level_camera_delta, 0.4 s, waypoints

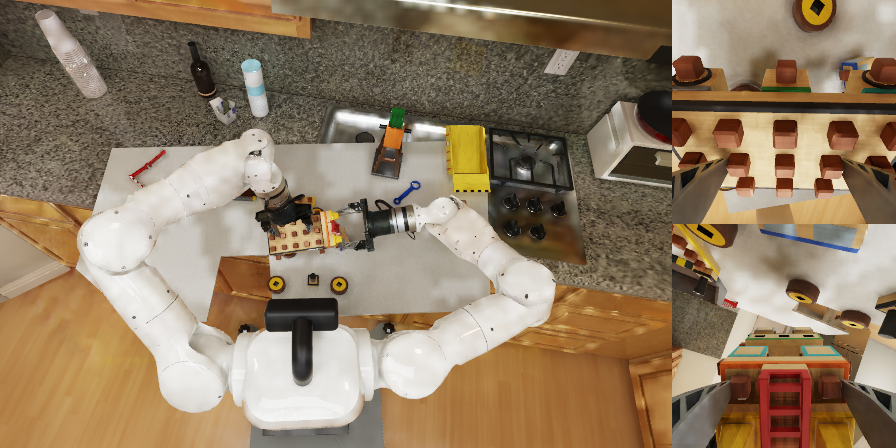R 23 938 500, -97 23 -6, 14 35 -93, 77. L -94 927 480, 23 96 -12, 97 -23 6, 77. Camera 1085, 2 88 48, 100 -2 0

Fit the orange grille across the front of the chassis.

R501500501500500500509 L499501499500501500459
